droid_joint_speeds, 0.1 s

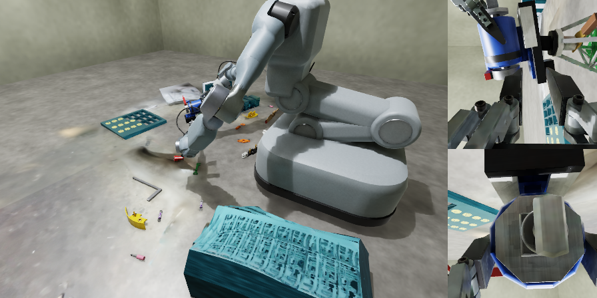R joints -9 48 -64 98 -110 14 -19, 508 10 233, 55 55 -63, -69 72 2, 64. L joints 50 -41 29 -67 64 -26 -48, 429 141 199, 52 -85 -10, -8 6 -99, 22. Camera -277 1069 770, 41 -73 -54, -87 -49 1

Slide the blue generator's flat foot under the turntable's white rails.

[-0.01, -0.06, -0.01, 0.07, -0.01, -0.01, -0.01, 0.77, 0.00, 0.00, 0.00, 0.00, 0.00, 0.00, 0.00, 0.78]
